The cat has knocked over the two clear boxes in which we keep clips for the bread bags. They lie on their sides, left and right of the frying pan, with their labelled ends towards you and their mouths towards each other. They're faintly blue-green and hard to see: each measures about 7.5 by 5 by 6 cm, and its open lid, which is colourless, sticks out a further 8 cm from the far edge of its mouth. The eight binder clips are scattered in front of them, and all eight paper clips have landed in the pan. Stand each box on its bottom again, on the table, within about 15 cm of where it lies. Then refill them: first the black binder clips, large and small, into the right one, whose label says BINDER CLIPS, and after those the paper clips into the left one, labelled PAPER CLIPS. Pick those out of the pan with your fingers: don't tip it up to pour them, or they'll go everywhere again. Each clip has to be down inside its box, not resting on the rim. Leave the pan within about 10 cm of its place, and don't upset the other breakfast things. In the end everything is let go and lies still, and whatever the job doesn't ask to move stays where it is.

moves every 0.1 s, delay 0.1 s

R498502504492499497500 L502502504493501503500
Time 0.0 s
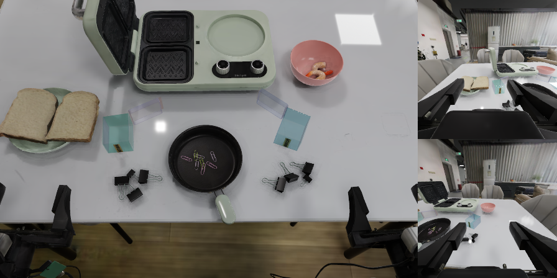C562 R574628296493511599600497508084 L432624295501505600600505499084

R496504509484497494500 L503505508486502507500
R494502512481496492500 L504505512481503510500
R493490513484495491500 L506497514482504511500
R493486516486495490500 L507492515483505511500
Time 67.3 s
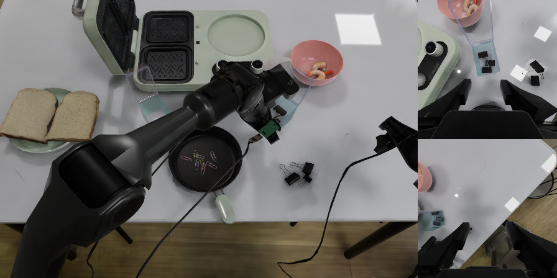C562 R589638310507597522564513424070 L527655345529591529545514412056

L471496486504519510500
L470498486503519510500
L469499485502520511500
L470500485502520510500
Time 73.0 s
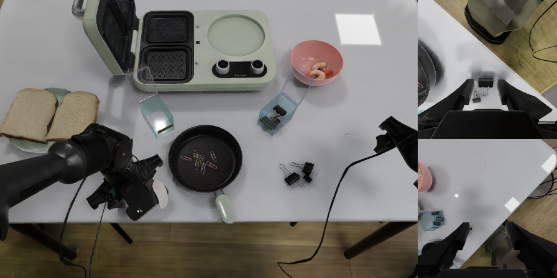C562 R589638310507597522564513424070 L462670307499600499421499438045

hold
hold
L500502500
L500503500
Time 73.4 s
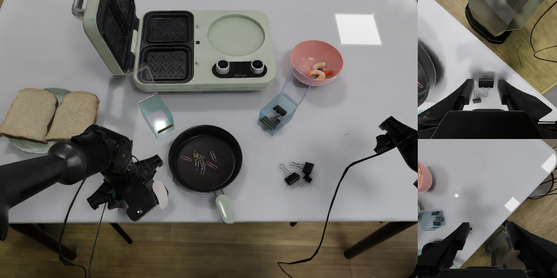C562 R589638310507597522564513424070 L462671307500600500421499438045

L500503500
L500502500
L500501500500500500474
L500500500500500500474
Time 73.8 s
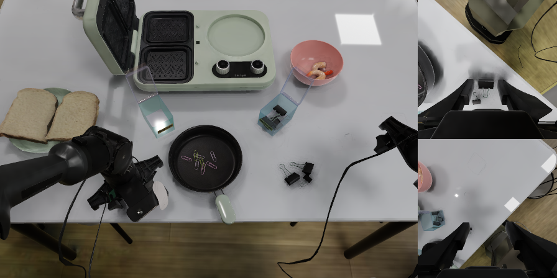C562 R589638310507597522564513424070 L462671307500600500421500438032

L499500499500501500487
L499501499499501500491
L499500499499500500491
L500500499500500500491
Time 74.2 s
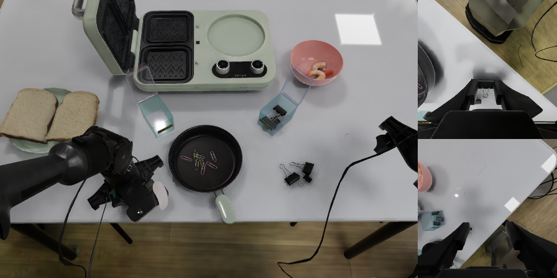C562 R589638310507597522564513424070 L462671307500600500421500439029

hold
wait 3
L499480500501498500490
L499460500502496499490
L506457504504491498490
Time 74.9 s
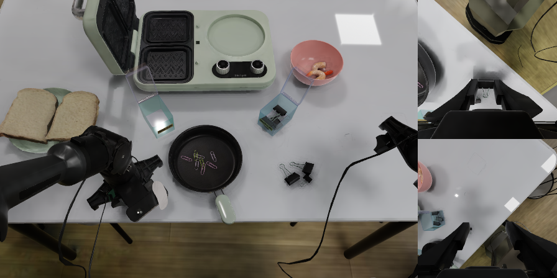C562 R589638310507597522564513424070 L461668306500600500422500437029

L515463511506487496490
L525472518507483495490
L533477522507482494490
L531481520506485495490
